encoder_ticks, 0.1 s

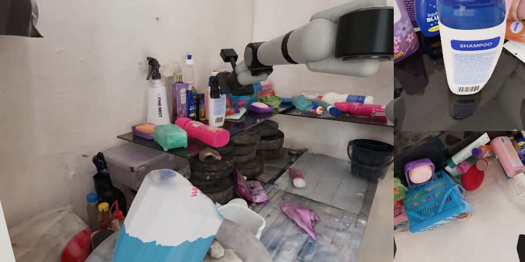R joints 34 89 126 -141 31 -21 -90, 300 -178 512, 79 2 -61, 26 89 38, 89. L joints -89 54 -74 -102 98 24 6, 539 83 413, 71 -46 -54, -53 -84 2, 84. Camera 62 841 574, 58 -75 -31, -79 -61 0
2434,3061,3482,443,2401,1814,1020,89,1030,2661,1201,891,3166,2317,2115,84

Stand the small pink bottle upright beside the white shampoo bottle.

2434,3061,3482,443,2401,1814,1020,89,968,2649,1192,951,3241,2437,2126,86
